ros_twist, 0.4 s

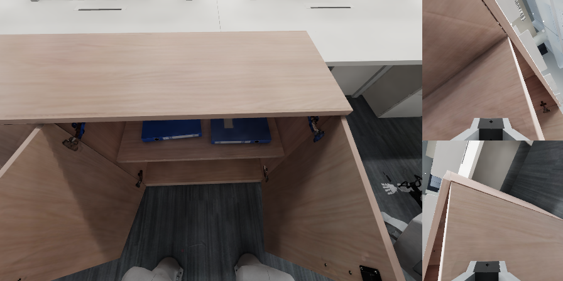R 224 -415 836, 82 29 -49, -37 -39 -84, 0. L 245 549 838, 68 -61 -40, -10 -62 78, 0. Camera 221 -11 1248, 48 -3 -88, -4 -100 1

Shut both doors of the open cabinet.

right_twist: {linear: {x: 0.000, y: 0.000, z: 0.000}, angular: {x: 0.00, y: 0.00, z: 0.00}}
right_gripper: {position: 0.000}
left_twist: {linear: {x: -0.004, y: -0.008, z: -0.002}, angular: {x: 0.00, y: 0.00, z: 0.00}}
left_gripper: {position: 0.000}
